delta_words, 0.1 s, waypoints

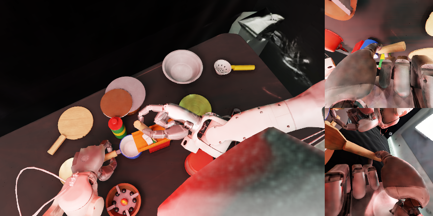R -55 602 204, -93 4 -37, 37 -3 -93, 17, tips -41 -84 195, -38 -107 195, -23 -78 100, -3 -80 92, 15 -86 82. L -169 758 155, 23 95 22, -47 -9 88, 15, tips -39 89 191, -40 115 194, -19 78 98, 0 79 92, 19 85 82. Camera 817, 0 92 40, 100 0 0

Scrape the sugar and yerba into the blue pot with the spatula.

R left 16 near 7 tipaway 1 ccw 1 tipleft 2 close 17i500500500m500500500 L right 0 tipnear 1 ccw 1 close 15t500500500i500500500m500500500r500500500
